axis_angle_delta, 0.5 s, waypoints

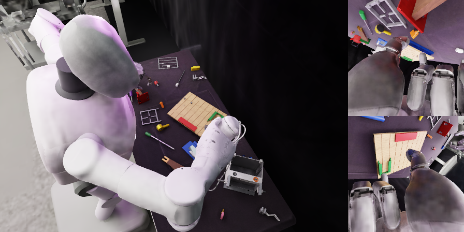R 487 -141 181, -27 38 -88, -94 7 32, 60, tips -59 -60 199, -56 -133 199, -27 -77 97, -7 -80 91, 11 -88 81. L 304 289 109, 19 -41 -89, 97 19 12, 34, tips -49 74 194, -49 118 195, -27 77 97, -6 80 92, 12 87 83. Camera 120 -559 1063, 22 52 -83, 92 -40 -1

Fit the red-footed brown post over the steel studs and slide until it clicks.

left position: -2.9 1.8 -3.8; rotation: 0.02 -1.00 0.04 4.0; gripper: 2.8; thumb: 0.1 0.3 -0.1; index: 0.1 -0.3 -0.1
